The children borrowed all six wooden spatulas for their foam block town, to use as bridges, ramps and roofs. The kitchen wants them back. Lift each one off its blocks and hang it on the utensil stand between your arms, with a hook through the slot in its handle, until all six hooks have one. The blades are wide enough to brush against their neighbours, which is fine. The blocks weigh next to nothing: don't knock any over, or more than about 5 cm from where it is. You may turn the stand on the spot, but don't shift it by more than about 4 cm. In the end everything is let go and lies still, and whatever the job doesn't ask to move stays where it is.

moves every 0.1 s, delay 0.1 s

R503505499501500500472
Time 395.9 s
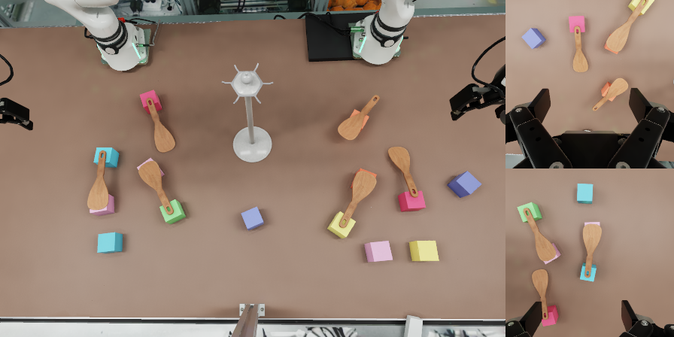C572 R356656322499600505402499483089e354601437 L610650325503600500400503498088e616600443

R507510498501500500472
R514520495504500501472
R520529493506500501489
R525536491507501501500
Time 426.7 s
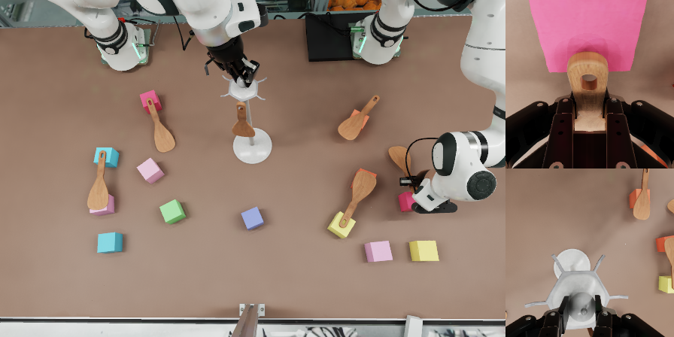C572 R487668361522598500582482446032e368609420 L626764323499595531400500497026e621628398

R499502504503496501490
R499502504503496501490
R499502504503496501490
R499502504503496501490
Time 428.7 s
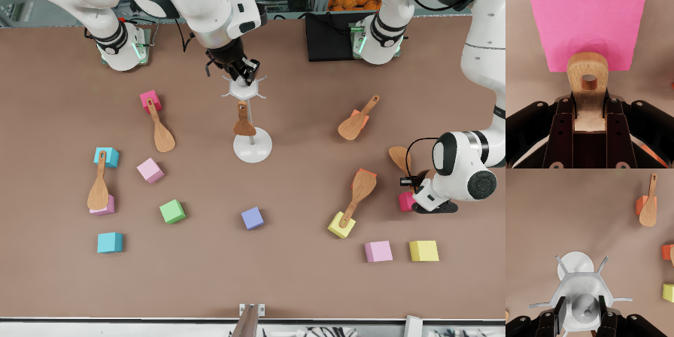C572 R486669363519598505585486449053e368610418 L626763322499595530400499497026e621627399

R503491496498501499513 L481478513501512499490
R503483495498502498500 L478476517501517499490
R501470495 L472471522500521498490
R499458496498501499500 L469467527500524498490
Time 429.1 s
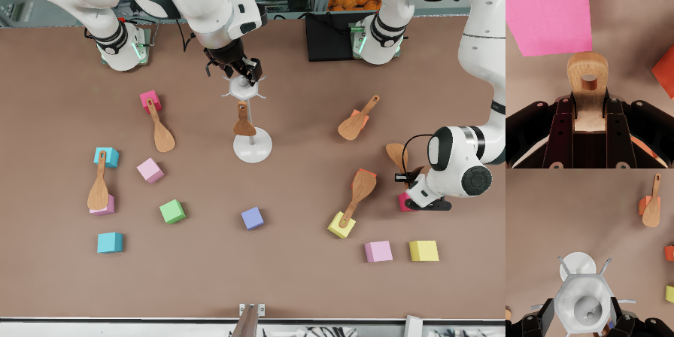C572 R486667362520598505585486449067e368610418 L618757325500595530400498507026e618622403

R488450501498494499500 L465463530498524498490
R479447504498487499500 L463461531496524498490
R467457508499482499500 L467464530493521499490
R457469512500481499500 L471467527491519499490
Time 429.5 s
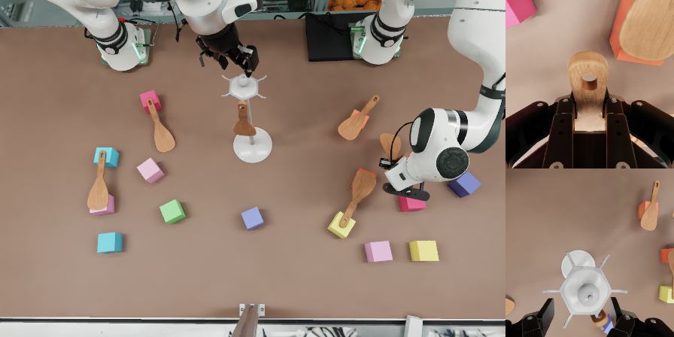C572 R482656362519598506590485458067e367609419 L603746332504596528404497527026e614614412

R456480513500483499500 L479474521490516500490
R454493514499485500500 L482477519490514500490
R455505515498487502500 L482479516490514500490
R466512512497491503500 L488486510492511500490
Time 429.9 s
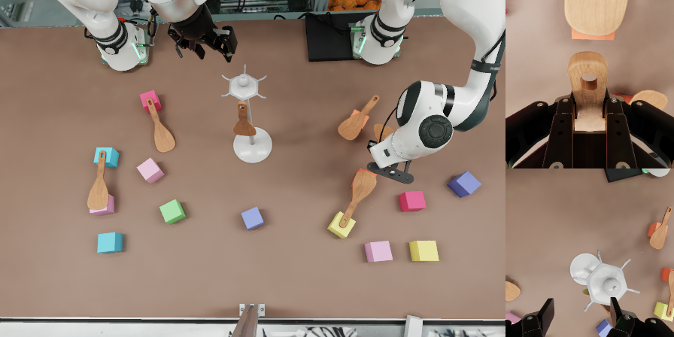C572 R469648365521597512595483476067e360605425 L594738338505598519408497538026e612607424

R464519511497492505500 L485485510492510501490
R476519507498495504500 L491489506494508500490
R473521508499494503494 L485486507493509501490
R468523507498492502494 L479483509492510502490
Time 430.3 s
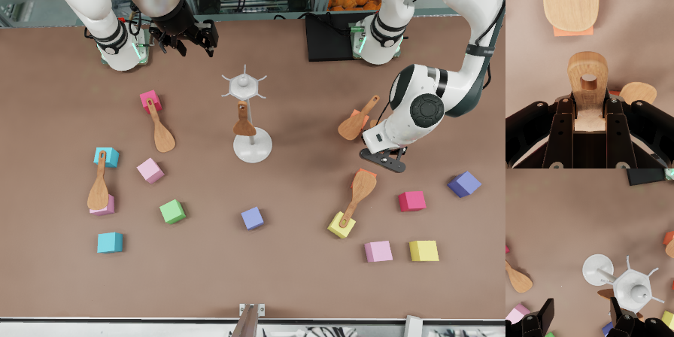C572 R459651369515598512598487483067e353602432 L590735342505599514410499544026e611604431

R462524509499490502494 L473479512491511504490
R471518510500491499500 L478482510493509503490
R470519511501491498500 L477480512493509504490
R468522512501491498500 L475479512492509504490
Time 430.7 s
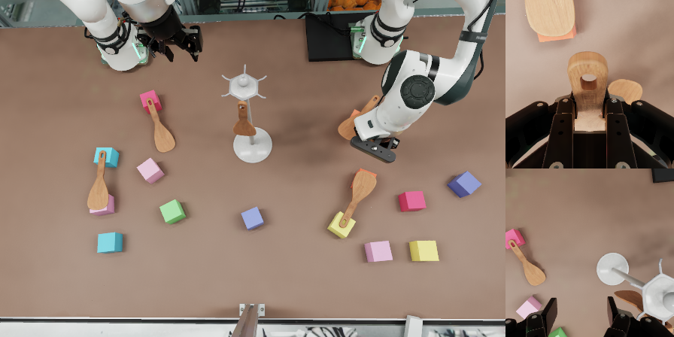C572 R449657370511599511599490492061e344603431 L582730345504600508414500551026e611601438

R464526513501490499500 L470478513491510505490
R472522512501492499500 L476482510493508504490
R472524513500492499500 L475481511493509505490
R470527513500491500500 L474479511493509505490
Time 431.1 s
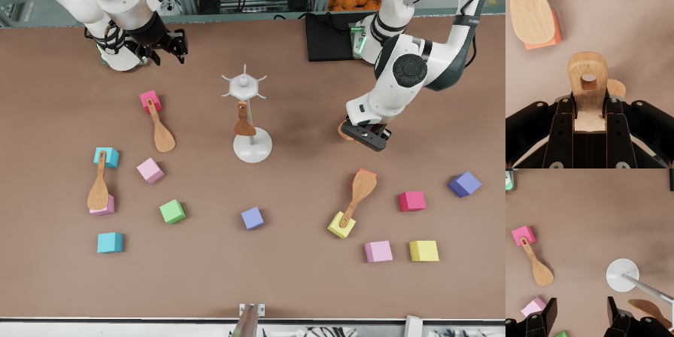C572 R439662372509599513600490500061e332606428 L575725349501600502418499557026e610600446

R466531514499490500500 L471478512492510506490
R473526512499492500500 L477481509493508504490
R473527512500492499500 L475480510493508504490
R472529512499492499500 L473479511493509505490
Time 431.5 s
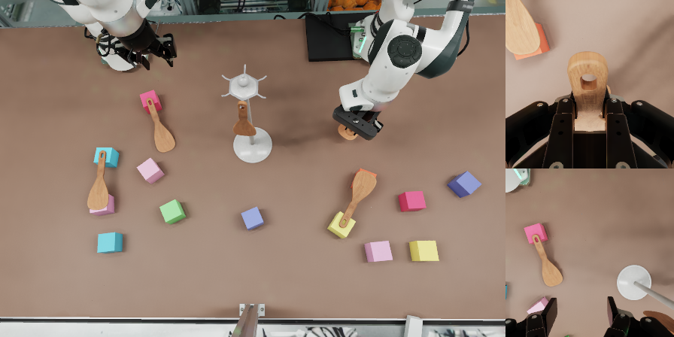C572 R430669375507599513599492508061e323610428 L567720352497600497422499562026e610598453

R469534513499491500500 L468477512492510506490
R476528512499493499500 L475481509493508505490
R476530512499492499500 L475480510493509505490
R476532512499492499500 L473479510492509506490
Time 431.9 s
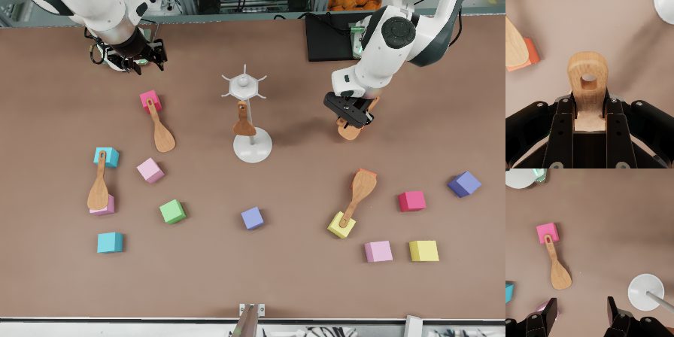C572 R421677377504599514599494516061e315614428 L559715356491599492426499567026e611598459

R473537512498491499500 L469477511492510507490
R480530511498493499500 L475481509493508505490
R481533511498493498500 L474480510493509505490
R481535511498492498500 L472479509493509506490
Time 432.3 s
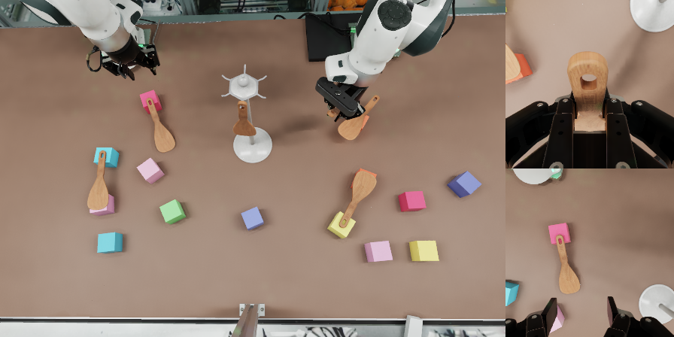C572 R413686379501599513597496523061e308618429 L551710359486598488431499572026e612598464

R478540511498491498500 L468477510492511507490
R484533510499493498500 L474481508493509506490
R485537510499494498500 L473480509493509506490
R485540510499495498500 L472479510493510507490
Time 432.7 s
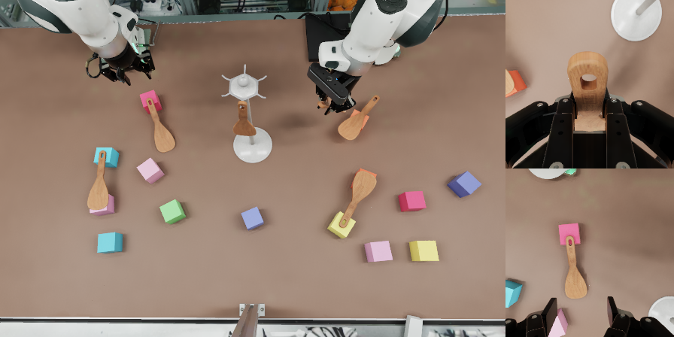C572 R406694381499599512595497530061e302623430 L543706363479597485437498578026e613598468

R483546510499495498500 L467477511492511508490
R488538509500496498500 L474481508493509507490
R488539510500497498500 L473480508493509507490
R489541509 L472479508493509508490
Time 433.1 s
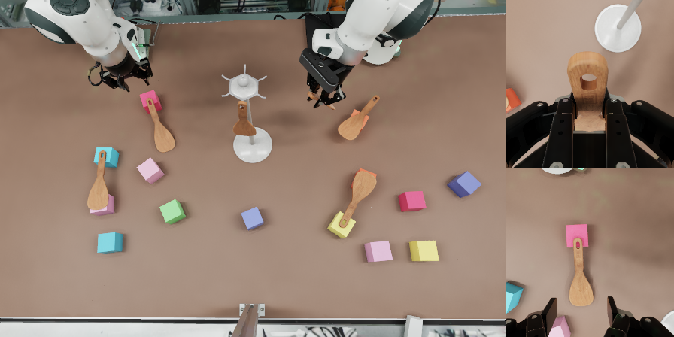C572 R401705382497599511594499534061e298626432 L535701366471594482443498582026e615598471

R488547509499498499500 L467477509492510510490
R491539509 L474481507493508508490
R492540510 L474481507493507509490
R493542509499500498500 L473480506492506510490
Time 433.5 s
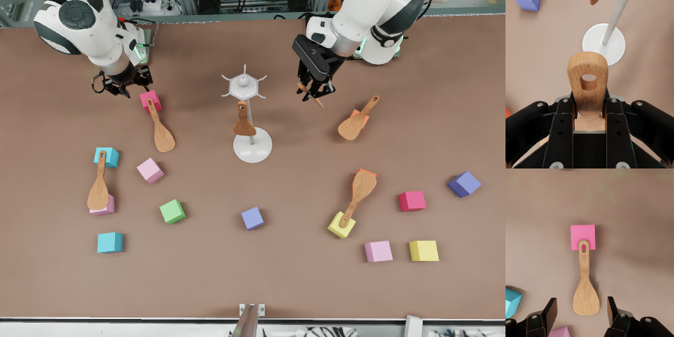C572 R397716383496599510594500535061e295628432 L526697369463591480449498586026e617599472

R493548509 L468478506491506512490
R495540509 L475482505493505509490
R496542510 L477483504493503510490
R497544509499501499500 L478484502492502511490
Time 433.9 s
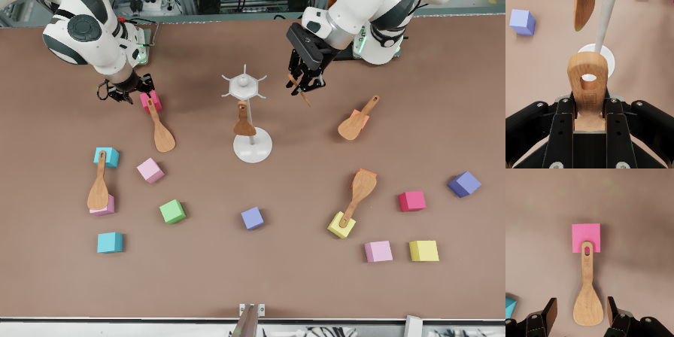C572 R395727384497599510593500537061e294630432 L518693371453585477453498588026e618599473

R497547508 L477483501492502511490
R497540509 L482487502493502509490
R498536508 L482489500494502507490
R499532506499502502500 L483490497494502506490
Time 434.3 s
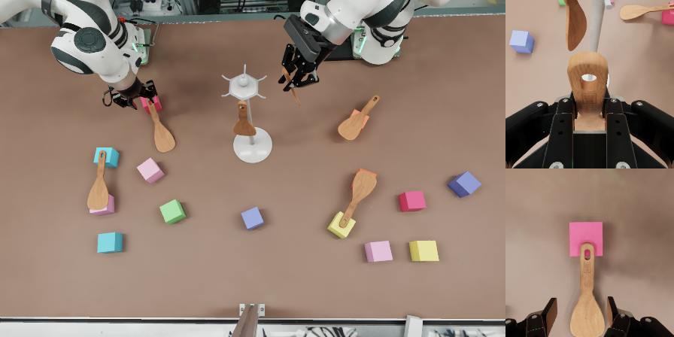C572 R394738386499600510593497537061e293631430 L512689372445579472453498588026e620599472

R499530504499502503500 L483491495495501505490
R499528504499502503500 L484493494495501505490
R498525504499502503500e517485491 L485496494496501504490
R498519503499502502500e515487494 L487498493497502503490
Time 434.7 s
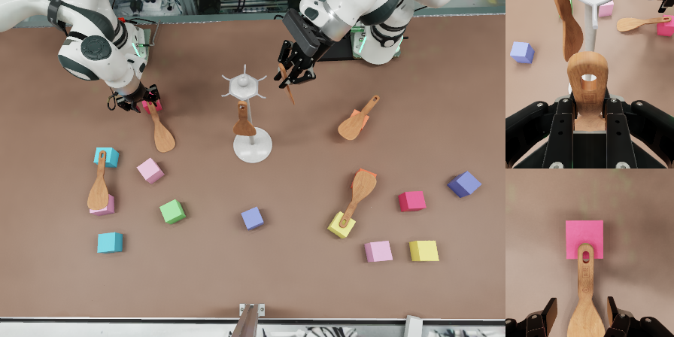C572 R394744386498600510593498537061e295632428 L509687373441575470453498588026e621598471

R498516503499502502500 L487500492497501501490
R498515503 L487500490497501501490
R498515503499502502500 L485499489
R498516503499502502500 L483499489
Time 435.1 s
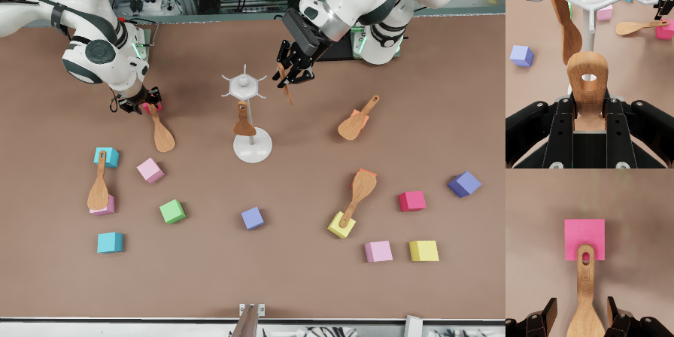C572 R394747386498599510593498537061e296632425 L509687373440574469453498588026e620598470

R498515503499502502500 L482498489
R498512502498502502500 L483498489
R497509502498503502500 L485498489
R497507501498503502500 L486498490
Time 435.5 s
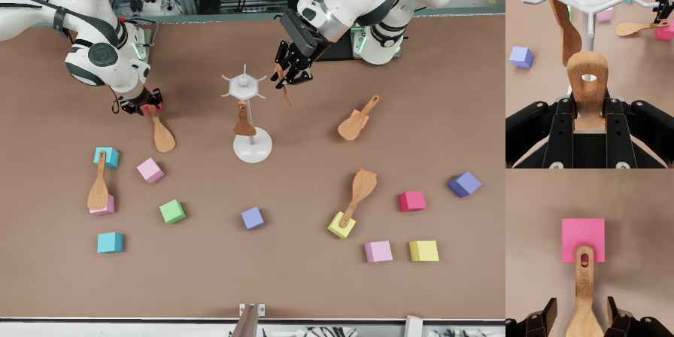C572 R394750387498599510593498537061e296632424 L507687372440574469453499588026e620598469

R497506502498502502500 L487497491
R497506502 L488497491
R497506502 L489498492
R496506503 L492500494
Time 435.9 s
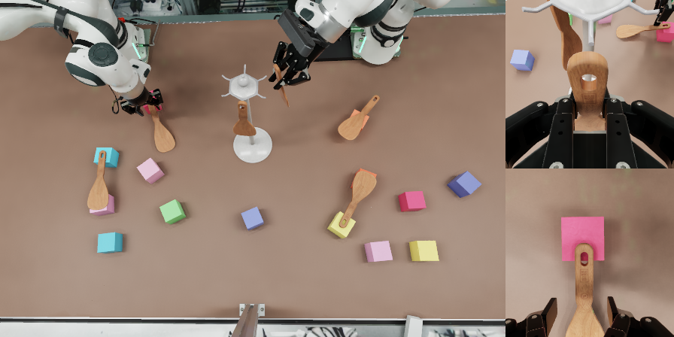C572 R395750386499600509593498536061e297631424 L505687371440573469454500589026e618598468

R496505503 L496501496
R496503502
R497501501e501499500
L502498502
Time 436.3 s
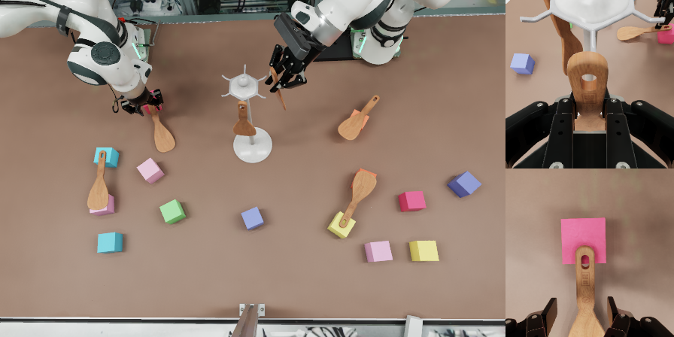C572 R393752387496600508593501536061e300628425 L504687369440573469454500589026e616598466

L502498502
R502498500 L502498503
R502498500 L502498502
R502498500 L502498502
R502498500 L503498502
R502498500 L503498502
R502498500 L503498502
R502499500 L503498502
L503499502
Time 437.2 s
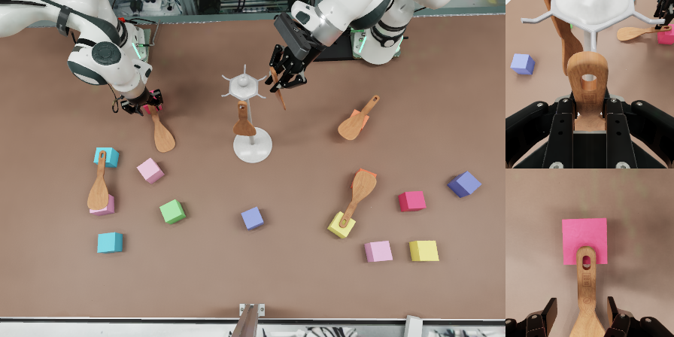C572 R393751387496600508593501536061e300628425 L504687369439573468454500589026e617598466

L503500502
L502501502
L502502502
R498500498 L501502502
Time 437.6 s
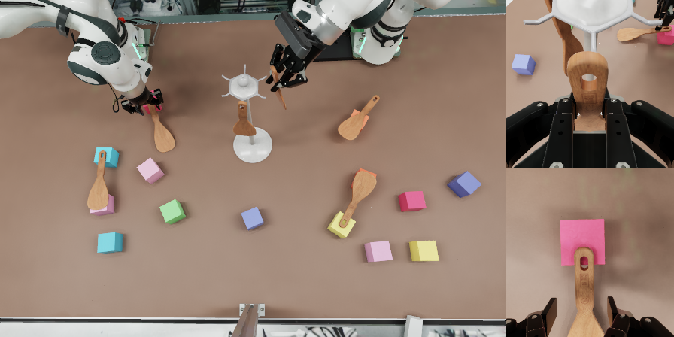C572 R394751388497600509593500536061e299629424 L504686370439573468454500589026e617598466

R498500498
R498500499
hold
hold
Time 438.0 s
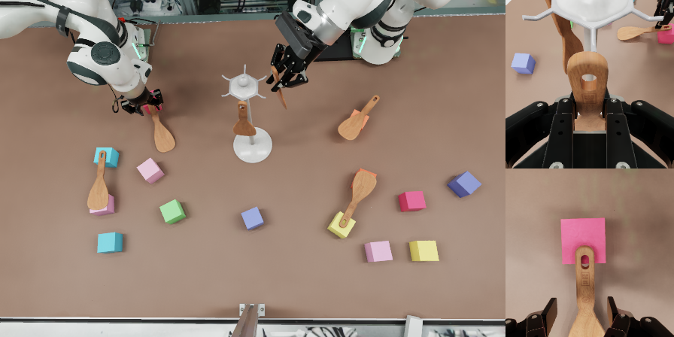C572 R394751387497600508593500536061e299629424 L504687370440573468454500589026e617598466

hold
R499505501 L497500500
R499509501 L496501499
R500517502 L494501499
R501522503 L493502498
R504521504 L492502497501501500490
R505519503 L491503496
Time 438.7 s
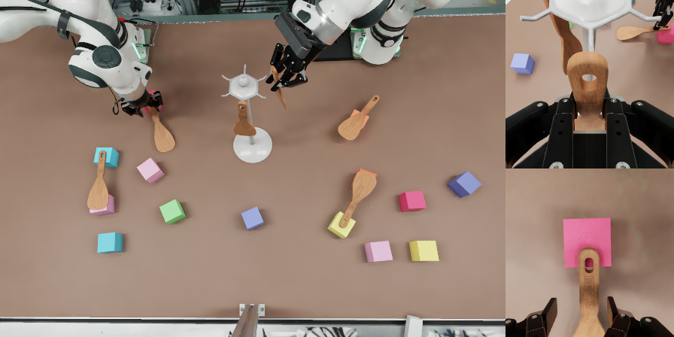C572 R392756388496600509593500536061e299630422 L504687370439573469454500589026e617598466

R505516501 L491503496
R504514499 L490503495
R503513499 L490503494
R502511498 L489504494
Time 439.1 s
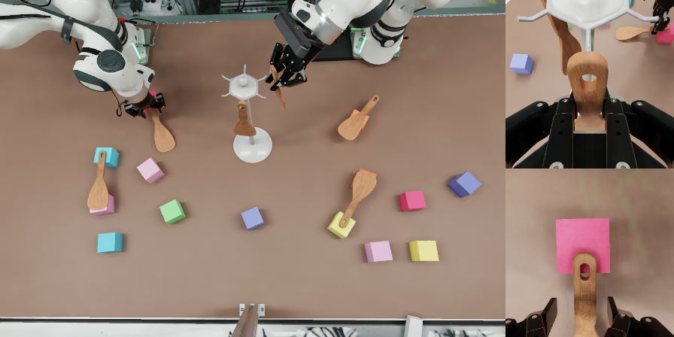C572 R393760389497599510593500536061e300632419 L504687371439573469455500589026e617598466

R502510498 L488504493
R502510498 L487505493
R502508498e507498494 L487505492
R502506499e506497495 L488506492
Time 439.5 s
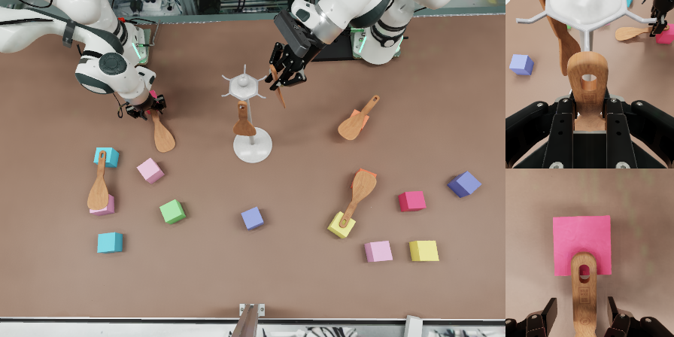C572 R393763389496599510593500536061e300632418 L503687371439573469455500589026e617598466

R502504499 L488506492
R503502499 L489506492
R503502499 L489505492
R503502499 L489505492
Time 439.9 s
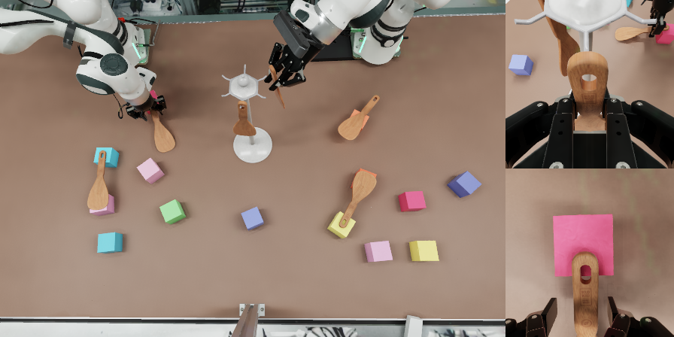C572 R393763388496600509593500536061e301633417 L503687370439573469455500589026e616598465

R503502500 L490505493
L493505494
L496503496
R498500499 L499500498
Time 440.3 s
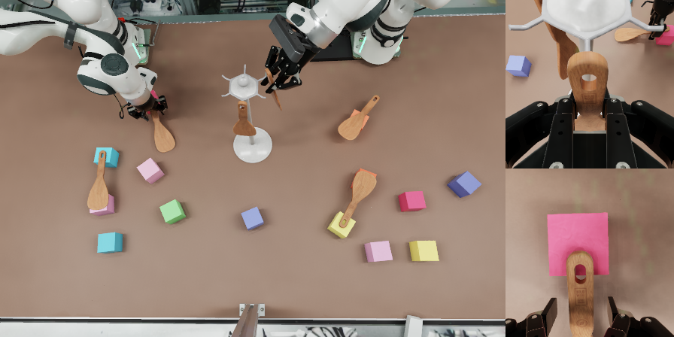C572 R394764389497600509593499536061e301633416 L500689369439574470455499589026e614598463

R497500498 L502498499
R497500499 L503497500
R498500499 L504497501
L504498501
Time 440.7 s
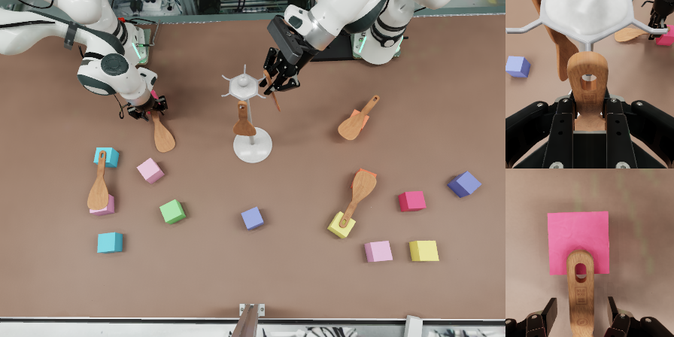C572 R393764388497600508593500536061e302632416 L499689368439574470455499589026e613598462

L504498501
L504498502
L504499502
L504499502
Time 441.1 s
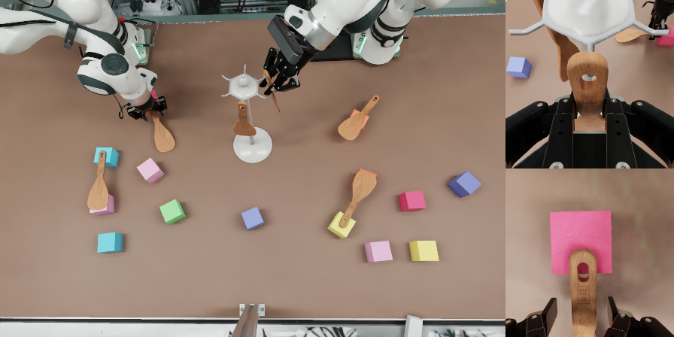C572 R393764388496600508593501536061e302632416 L500688368439573470455499589026e613598462

L504499503
L504499503
L503500502
L502500502
hold
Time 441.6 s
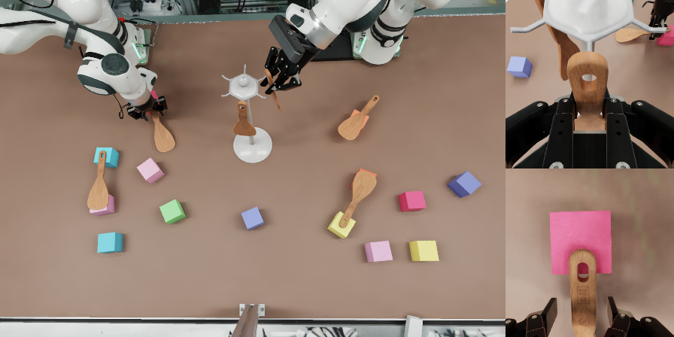C572 R393764388496600508593501536061e302632416 L501688369439573469455500589026e614598463

hold
hold
hold
R500499501501501499460 L497500499
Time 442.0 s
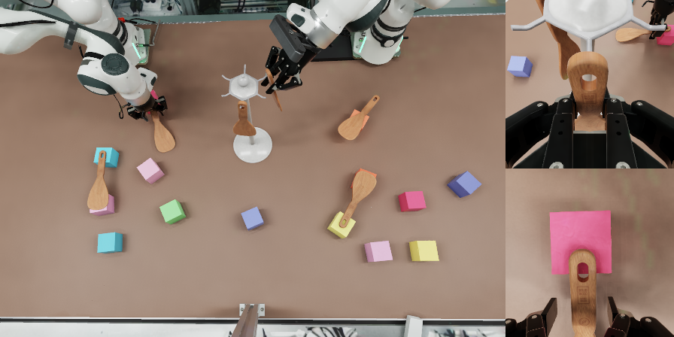C572 R393764388496600508593501536061e302632416 L501688369439573469455500589026e614598463

R500499501501501499460 L495501498
R500499501501501499460 L493501497
R500499501501501499460 L491502495
R500499501501501499473 L489503495
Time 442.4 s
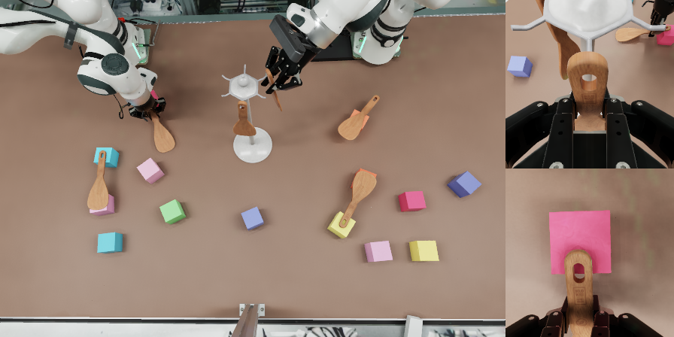C572 R393764388496600508593501536027e302632416 L501688369439573469455500589026e614598463

R500499501501501499474 L487504494501501500490
R500499502501500499474 L486506493
L484508492
L484510492
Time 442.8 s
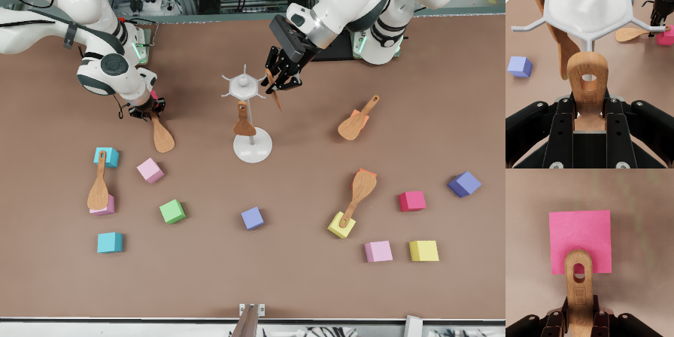C572 R393764388497600508594500535027e302632417 L500688369439573470455500589026e614598463

R501500502 L484511492
R501500502 L485509492
R501500502 L487507491
R501500502 L488505491
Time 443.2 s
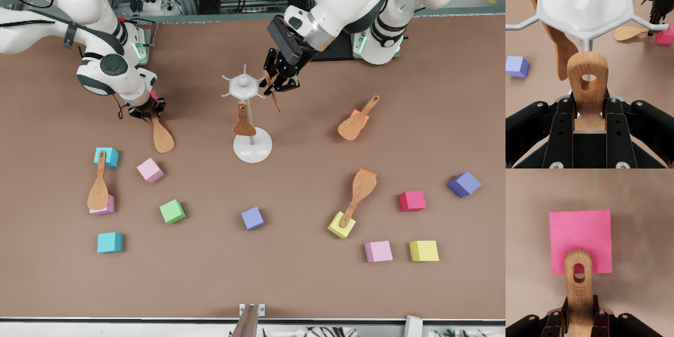C572 R393764388497600508594500535027e302632417 L499690369439574471456499590026e613598462

R501500502 L489504492
L489504492
L490504492
L490504492
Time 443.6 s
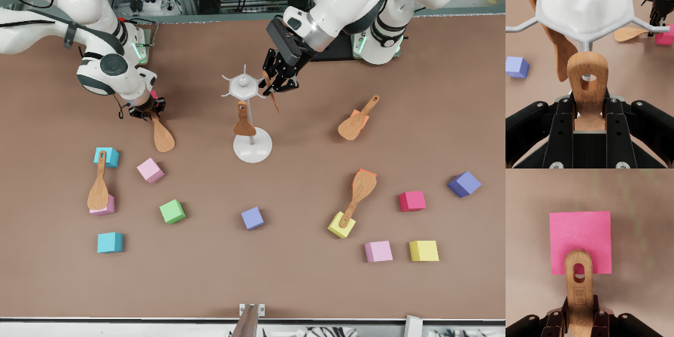C572 R393764388497600509593499536027e302632417 L498690368439573471456499590026e612598461

L493504494
L496502496
hold
hold
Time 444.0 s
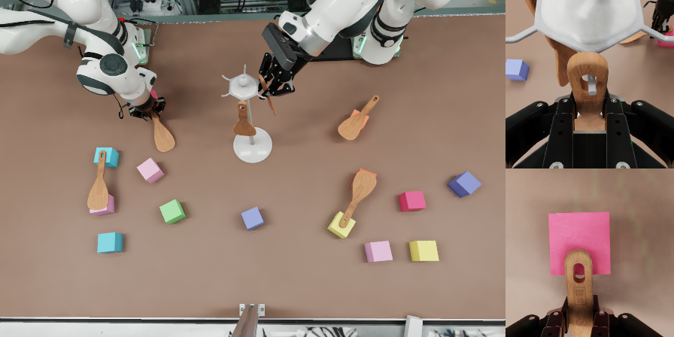C572 R393764389498600509593499536027e301632417 L496691366439574470455499590026e610598458

L502499503
L503499503
L503499503
L503499503
L503499503
L503499503
L503499503
L503499503
L503499503
L503499503
L502499502
L501499502
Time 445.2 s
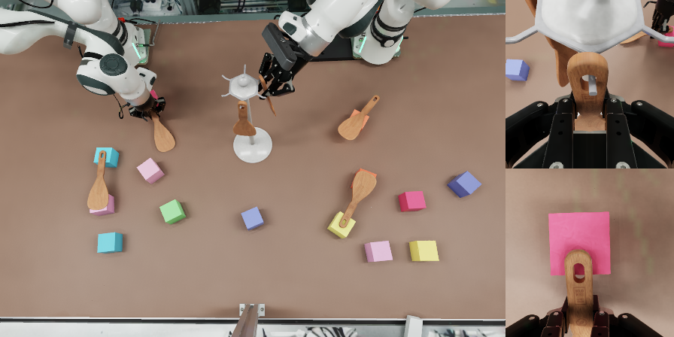C572 R393764389498600509593499536027e301632417 L496691366439574470456499590026e610598458

hold
hold
hold
hold
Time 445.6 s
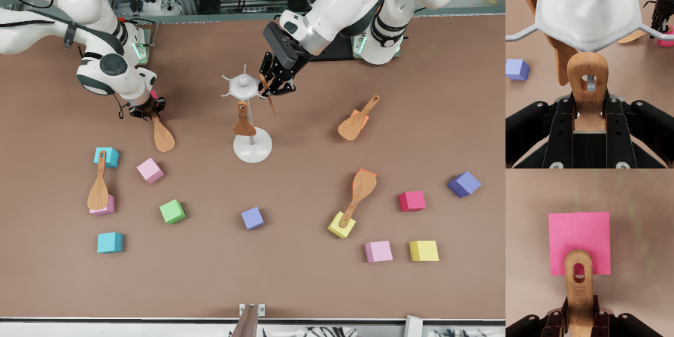C572 R393764389498600509593499536027e301632417 L497691367439573470456499590026e610598459

hold
R501495499501502501490 L499500500501500500521
R502491498501503501490 L499500500501500500521
R505486496504506502490 L499500500501500500521
R508483493505509502490 L499500499500500500515
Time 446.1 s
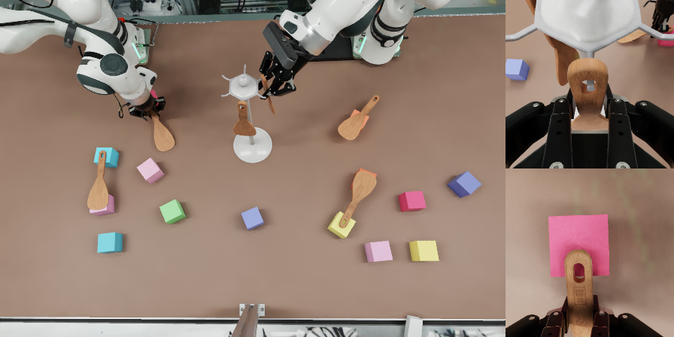C572 R393762389496599511594500534027e302632417 L497691367439574471456499590044e610598459

R512480489508513502490 L503496501
R516478487510516503490 L507491502
R523474484512518503490 L517485502
R530470481513520502490 L528481502501499499500
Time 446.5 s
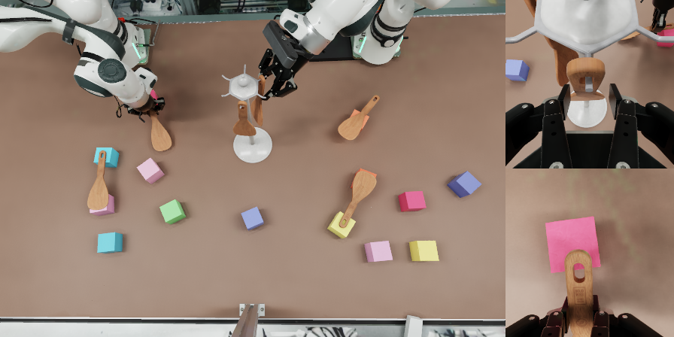C572 R395756388496598522598500521027e303631415 L497689367438573471456499590047e612598460

R535467479513520501490 L541488494502496495500
R537466479512519501490 L550496485503494492500
R532470481511516501490 L548502482503493491500
R532471481510515500490 L545511478504492490500
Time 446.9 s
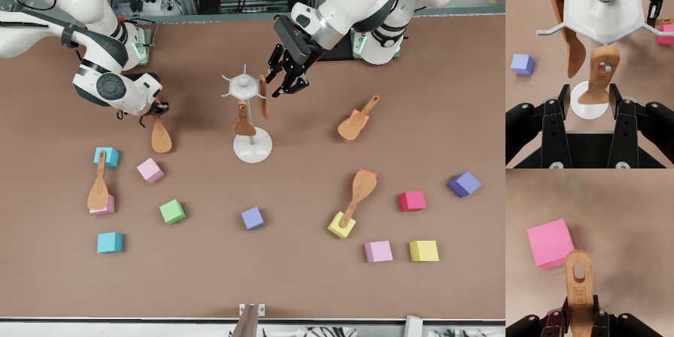C572 R403747383499594534600500503027e307633410 L507685365441576471453498588047e616598465

R533470481510515500490 L541518475504491489500
R534468480510516500490 L539522472505491488500
R536466479510516499490 L538525469505491489500
R537465478510515499490 L535527466505492490500
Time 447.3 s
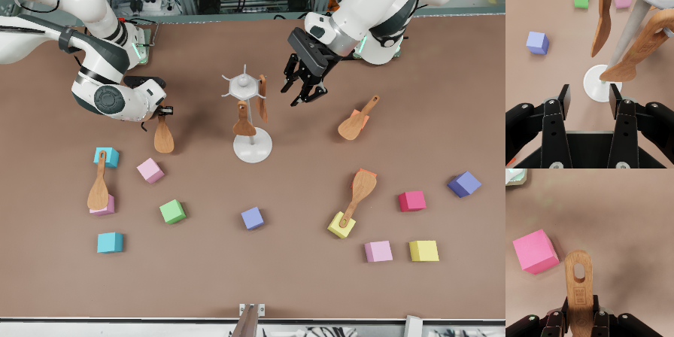C572 R412738379505590543599499490027e310634406 L519689359450582471447498585047e616598467

R538465478511515499490 L533528463504492490500
R538465478511515499490 L530531460504492490512
R538465478511515499490 L528532458505493491512
R538466478510515498490 L526532457505493492512
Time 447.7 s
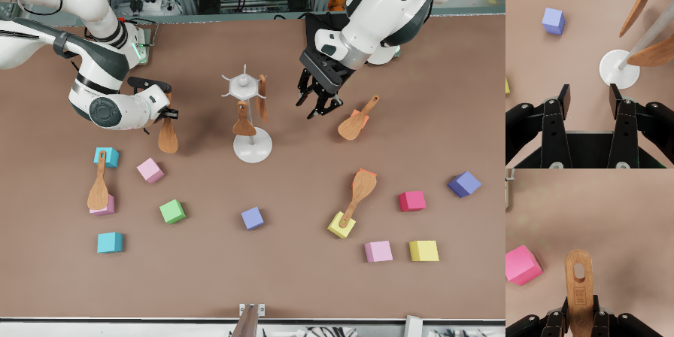C572 R421728374513585551597499476027e315636401 L530696351459586471441499581058e614598463

R538467478510514498490 L526532455505494492500
R538468478510514498490 L526533455505494492500
R537468478511514498490 L526533455505494492500
R538468477511515497490 L526534455505493492500
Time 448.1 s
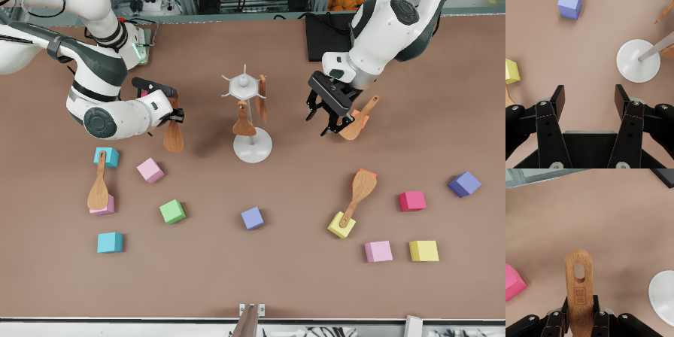C572 R431717369522580555593498464027e319637398 L538703342465590473437499578059e611598455

R538469477511515497490 L526534455505493492500
R538470477511515497490 L525535456506494492500
R537471478511515496490 L525535456506494493500
R538471478511515496490 L526536455506494493500
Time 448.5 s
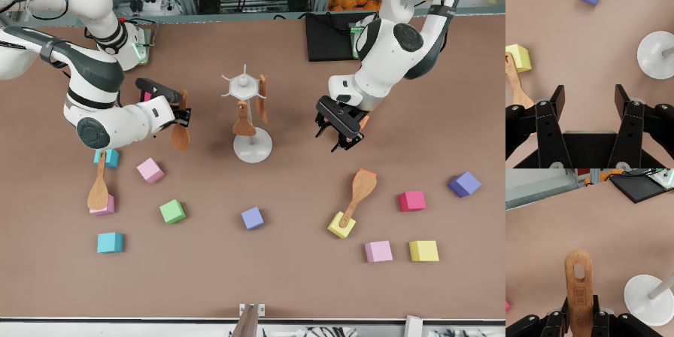C572 R441707364534574558588498452027e322639395 L546711333471593476433498574059e609600446

R538472478511516496490 L526537455505494492500
R538474479511516495490 L527538455505493492500
R538475479511517494490 L526538455506493492500
R537476480510517494490e508508492 L526538456506493492500
